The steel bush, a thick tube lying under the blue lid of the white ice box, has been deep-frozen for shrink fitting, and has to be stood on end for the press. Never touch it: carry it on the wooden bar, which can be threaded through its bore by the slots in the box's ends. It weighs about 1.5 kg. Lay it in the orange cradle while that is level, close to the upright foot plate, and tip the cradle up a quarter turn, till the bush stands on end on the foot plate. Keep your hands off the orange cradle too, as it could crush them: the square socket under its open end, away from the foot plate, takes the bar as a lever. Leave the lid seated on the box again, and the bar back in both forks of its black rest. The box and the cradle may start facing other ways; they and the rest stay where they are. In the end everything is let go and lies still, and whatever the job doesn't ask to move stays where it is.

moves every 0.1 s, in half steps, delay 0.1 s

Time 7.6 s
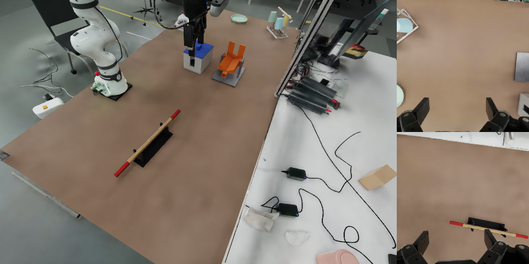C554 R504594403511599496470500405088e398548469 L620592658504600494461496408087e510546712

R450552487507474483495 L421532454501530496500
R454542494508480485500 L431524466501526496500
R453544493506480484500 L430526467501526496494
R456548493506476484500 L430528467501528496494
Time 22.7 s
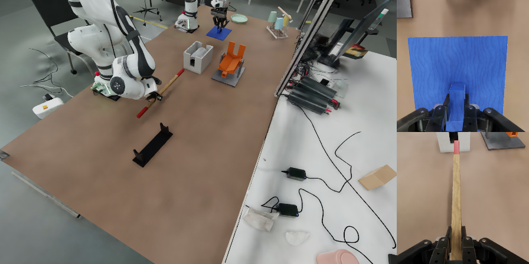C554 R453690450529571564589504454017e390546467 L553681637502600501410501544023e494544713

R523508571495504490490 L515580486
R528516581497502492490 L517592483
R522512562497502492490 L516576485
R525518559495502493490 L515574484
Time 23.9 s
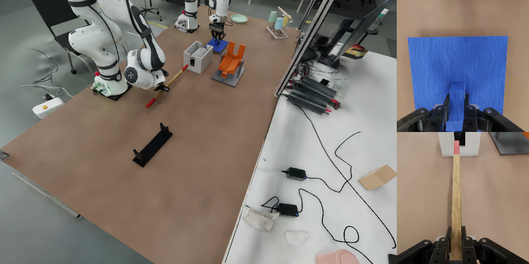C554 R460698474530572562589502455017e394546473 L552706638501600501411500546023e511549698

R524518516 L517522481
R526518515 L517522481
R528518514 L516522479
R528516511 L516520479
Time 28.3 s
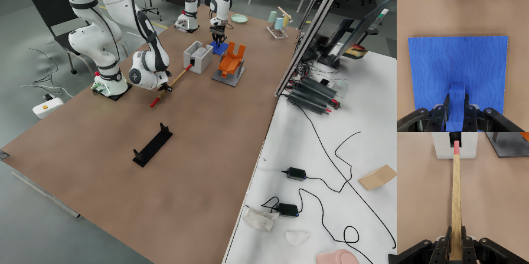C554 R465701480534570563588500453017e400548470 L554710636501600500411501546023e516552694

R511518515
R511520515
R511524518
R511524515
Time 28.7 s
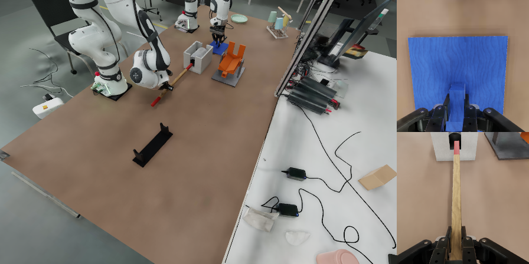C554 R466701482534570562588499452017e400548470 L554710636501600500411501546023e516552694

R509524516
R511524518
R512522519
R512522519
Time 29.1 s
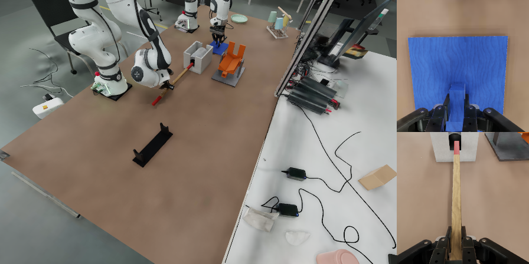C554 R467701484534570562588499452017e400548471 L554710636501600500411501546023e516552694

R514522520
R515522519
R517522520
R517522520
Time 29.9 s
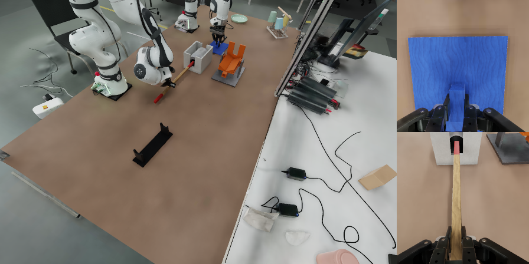C554 R469701489534570562588499453017e401548473 L554710636501600500411501546023e516552694

R521520521
R522520520
R522520520
R522520520
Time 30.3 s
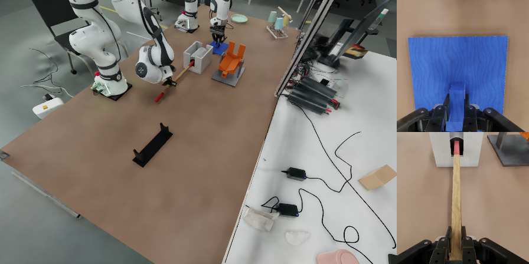C554 R470701492534570562588498453017e402548473 L554710636501600500411501546023e516552694

R521520521
R521518521
R521518521
R521516521
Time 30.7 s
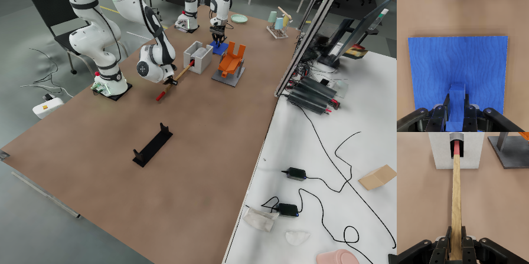C554 R471701494534570562588498453017e402548474 L554710636501600500411501546023e516552694

R523516523
R523516523
R521516524
R521516524
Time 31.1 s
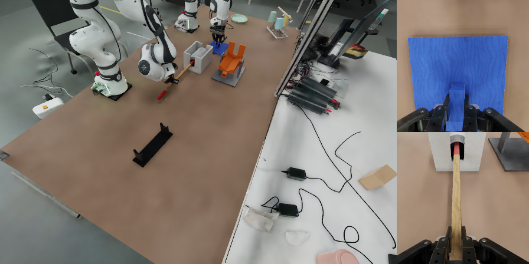C554 R473701497534570562589498454017e402548475 L554710636501600500411501546023e516552694

R521516524
R523514523
R523514523
R524514524
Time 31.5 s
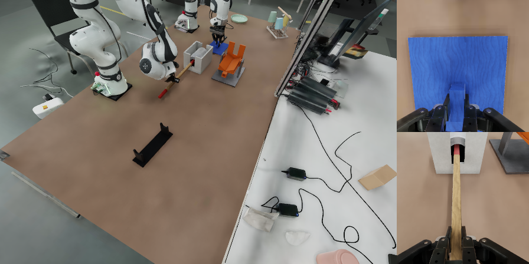C554 R474700500534570562589497454017e402548476 L554710636501600500411501546023e516552694

R523514526
R523514526
R520516520
R520516520
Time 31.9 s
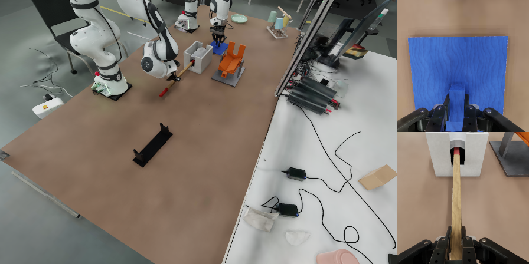C554 R476700502534570562589497454017e403548476 L554710636501600500411501546023e516552694

R521516521
R521514524502500504490
R523514526
R523514526
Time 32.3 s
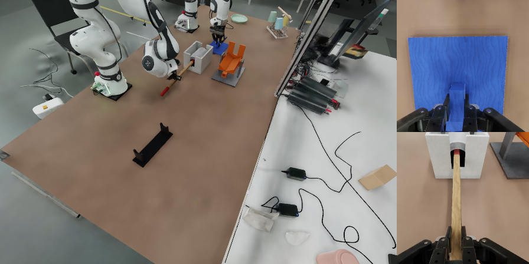C554 R477699504534570562589497454017e403548477 L554710636501600500411501546023e516552694

R524514527503502505490
R523514528503502505490
R523514528503502505490
R523514528503502505490
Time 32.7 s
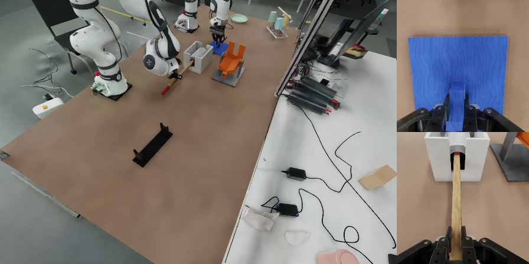C554 R478699506535570562589497454017e403548478 L554710636501600500411501546023e516552694

R524514530503500505490
R524514530503500505490
R524514530503502505490
R523514531503502505490
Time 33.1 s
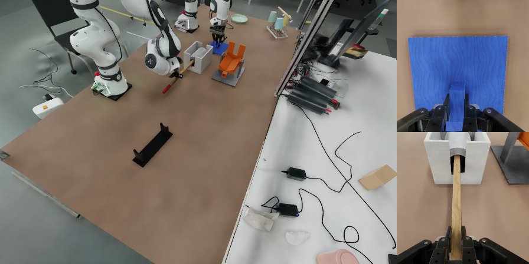C554 R479699509535570563589497454017e404549478 L554710636501600500411501546023e516552694

R523514531503502505490
R523514531502500507490
R521514527
R523514526
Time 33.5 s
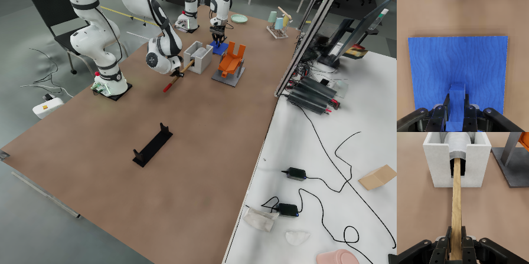C554 R481698511534570563589497454017e404549478 L554710636501600500411501546023e516552694

R521514527
R521516527
R522516530
R523516531
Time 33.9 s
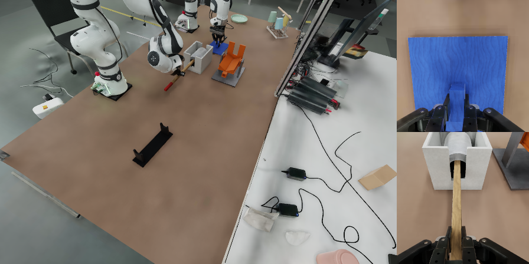C554 R482698513534570563589498455017e405549479 L554710636501600500411501546023e516552694

R523516531
R524516530502502504490
R524516530
R524516530
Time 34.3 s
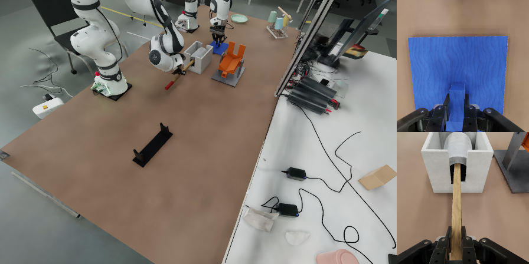C554 R483698516534570563589498454017e406549479 L554710636501600500411501546023e516552694

R523516528
R522516530
R522518530
R523518531
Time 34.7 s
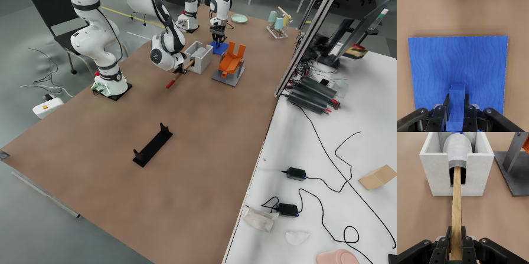C554 R485697519534570563589497454017e406550479 L554710636501600500411501546023e516552694

R523518531
R524516530
R523518528503502505490
R523518528503502505490
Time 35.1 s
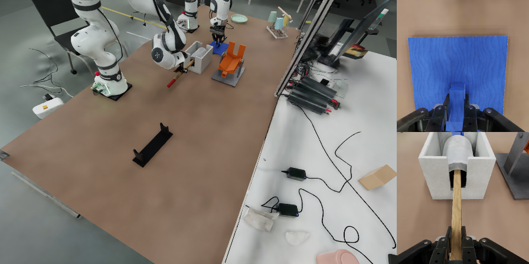C554 R486697521534570563589497455017e408550479 L554710636501600500411501546023e516552694

R522518530503502505490
R523518531
R523518531e537518501
R523518531e536518502
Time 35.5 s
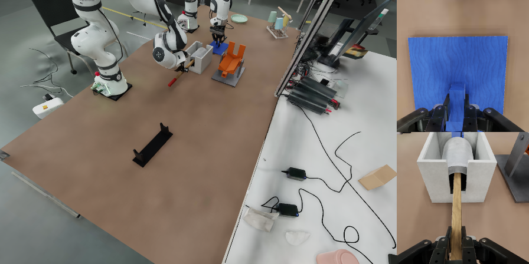C554 R487697524534569564589498454017e409551480 L554710636501600500411501546023e516552694

R524518530
R523518528
R523518523
R519520517502502504490
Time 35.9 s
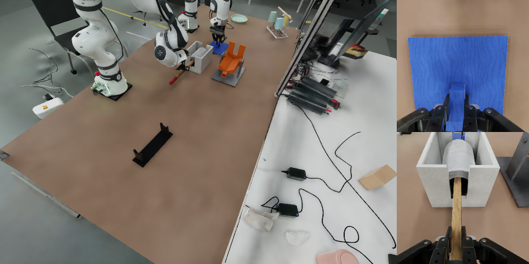C554 R489697527534569564589497455017e410551481 L554710636501600500411501546023e516552694

R516520512502502504490
R516522509502502504490
R515520508
R515522508
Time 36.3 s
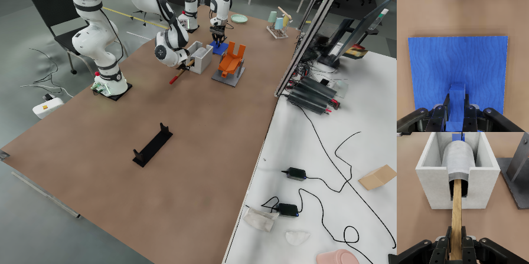C554 R489697528534569564589498455017e411551481 L554710636501600500411501546023e516552694

R512520505
R507518504
R504512501
R501506499
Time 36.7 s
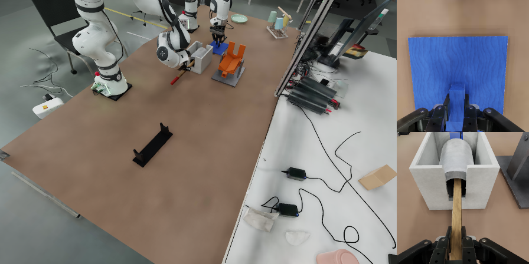C554 R491699529534569564589499454017e414553480 L554710636501600500411501546023e516552694

hold
R499494499
R499492499
R496494499
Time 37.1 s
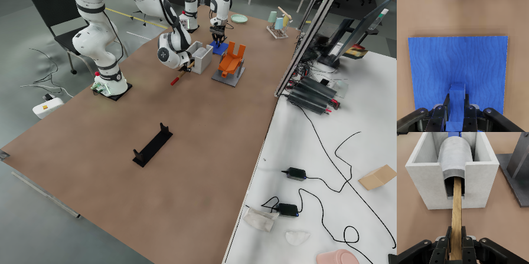C554 R491700529533569564589500454017e415554479 L554710636501600500411501546023e516552694

R496494499
R496494499
R496494499
R496494499
R496494499
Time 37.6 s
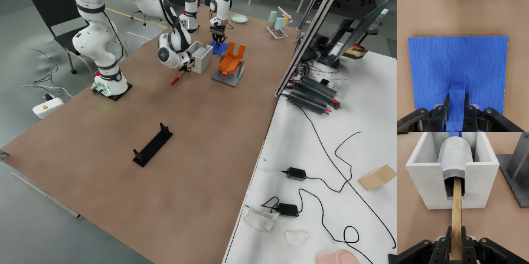C554 R491700529533569564589500454017e415554479 L554710636501600500411501546023e516552694

R496496499
R494496500
R494498500
R494500500
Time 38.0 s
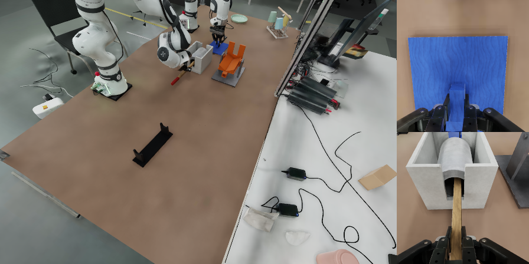C554 R491699529534569564589499454017e414553480 L554710636501600500411501546023e516552694

hold
hold
hold
hold
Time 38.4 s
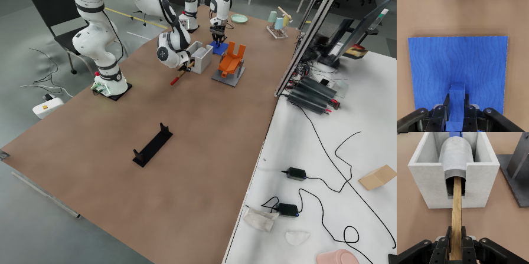C554 R491700529534570564589499454017e414553480 L554710636501600500411501546023e516552694

hold
L499500499500500500529
L499500499500500500529
L499500499500500500529
L499500501500500500522
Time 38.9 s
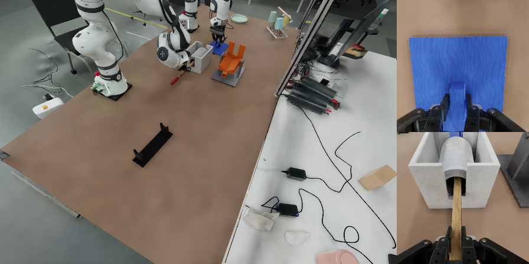C554 R491700529533570564589499454017e414553480 L554710635501600500411501546043e516552694

L499500501500500500509
hold
hold
hold
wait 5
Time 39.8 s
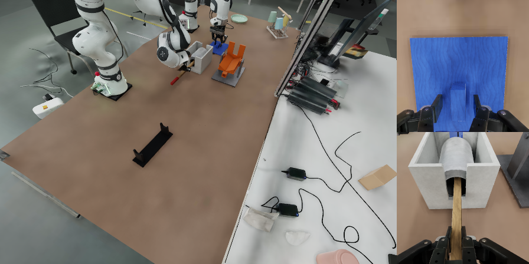C554 R491699529533569564589499454017e414553480 L554710635501600500411501546052e516552694

hold
R511504518497500503490
R519510533493500505490
R529518552489500506490 L499472501
R535528563485500508490 L499440501
R529532555488500508490 L499440501
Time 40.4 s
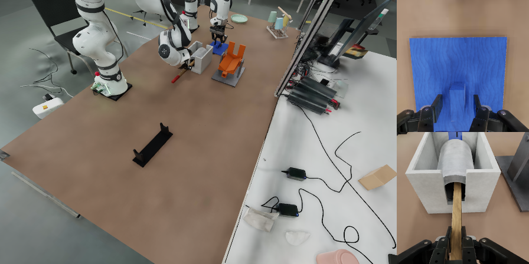C554 R493698533533571562589499454017e415553481 L554709635500600501411500546052e515551695

R524536545489500506490 L501420499
R522536533491500508490 L499412499496500499500
R521536527491502508490 L497404497493500502500
R518532522492502506490e538524515 L499424501494500500500
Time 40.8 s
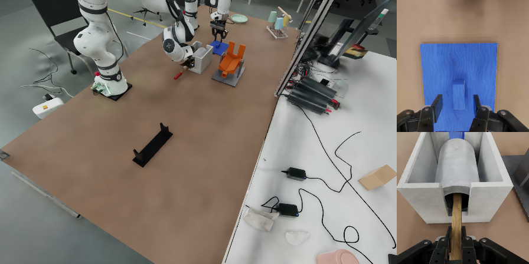C554 R496700540531574559589500454017e419556483 L553699634499600500411500546052e508548701

R512528513493500505490e529520515 L485442484481500507500
R506526505492498503490 L468460464470500513500
R504526498493498502490 L454482449460502518506
R502526494493498502490 L452494439457500518506
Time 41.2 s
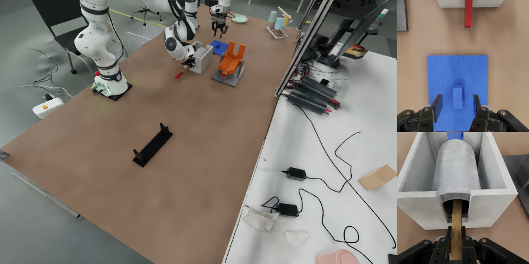C554 R497701543531575559588500453017e421557484 L549689630492599488411499546052e500545707

R502526494493500502490 L454504435454500518508
R502524494495500503490 L458508436456500517500
R501520496 L464510436456500517505
R501514496 L465516434459498517500
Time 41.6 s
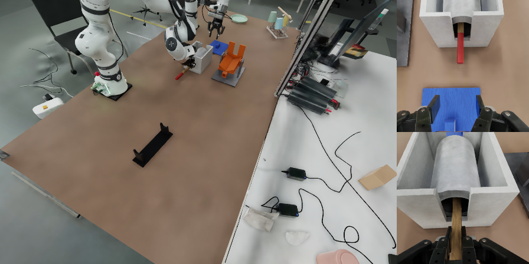C554 R498702542530576557588500453017e422558485 L539687620480591463411500546060e499545707

R500508497 L465524431460500521505
L463530424462500522500
L473548422471500517500
R499494499 L483566426484500512500
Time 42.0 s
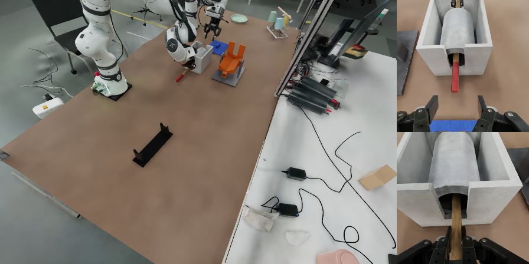C554 R498704542529577557588501453017e424559485 L529687609470574440411502546065e502547703

R499494499 L494568441493500507500
R499494499 L497572446
R497494500 L499570453
R497494500 L498566460
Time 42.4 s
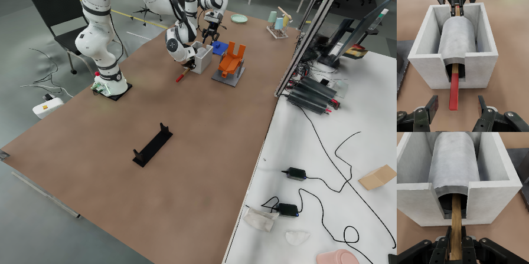C554 R498704542529577557588500453017e424559485 L526693602468570437411502546065e508550694

R497494500 L501556469
R497494500e489494512 L504552474506498500500
R497494500e489494512 L506550478506498500500
R499494501 L507548483507498498500
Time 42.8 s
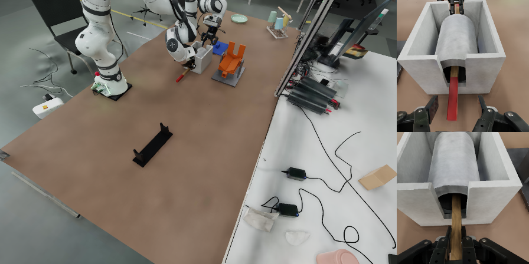C554 R498705542530577556589500454017e424559485 L524697598467569436412501547065e511552689

R497494503 L508548485507498498500
R497494503 L508548485507498498500
R496494502 L508548485507498498500
R496494502 L508548485507498498500
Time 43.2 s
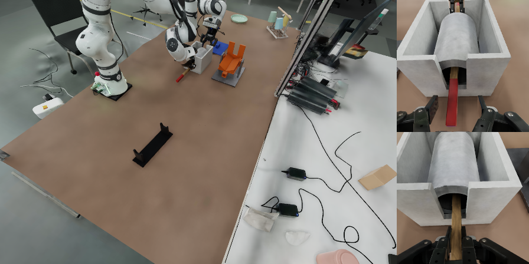C554 R498704542530577556589500454017e423559486 L523699596467569436411501546065e512553687

R497496500 L508544488507498498500
L509540492507500498500
L511536496508500497500
L513534498508498497500
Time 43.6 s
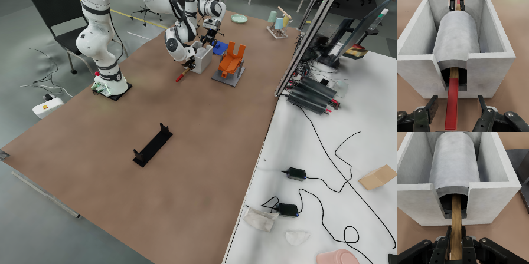C554 R498704542530577557589500453017e423558486 L523701595467569436411501546065e513555685

L511532499507498498500
L510532498507498498500
L507528498506498500500
L507522498
